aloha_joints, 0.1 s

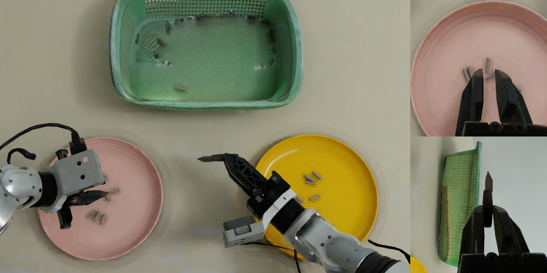R joints -44 -62 85 -9 -23 3 -31, 305 -29 100, 63 78 -5, 6 2 100, 11. L joints -27 77 -42 -11 -41 25 -45, 255 163 43, 25 -57 -78, -91 -41 0, 14. Camera 81 -18 927, 30 3 -95, 11 -99 0
[-0.480, 1.350, -0.740, -0.197, -0.709, 0.440, -0.778, 0.17, -0.772, -1.090, 1.486, -0.162, -0.409, 0.049, -0.546, 0.13]

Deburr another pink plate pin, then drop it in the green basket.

[-0.464, 1.351, -0.749, -0.194, -0.700, 0.431, -0.771, 0.17, -0.772, -1.090, 1.486, -0.162, -0.409, 0.049, -0.546, 0.00]
